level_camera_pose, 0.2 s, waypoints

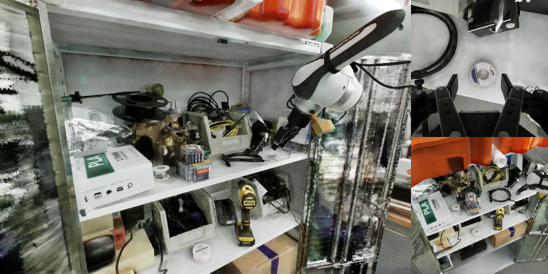R 282 200 752, -36 86 36, 73 2 69, 60. Camera 572, 0 21 98, 100 0 0
R570550438464586536573502569060

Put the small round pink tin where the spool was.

R568558441466587537574500567061
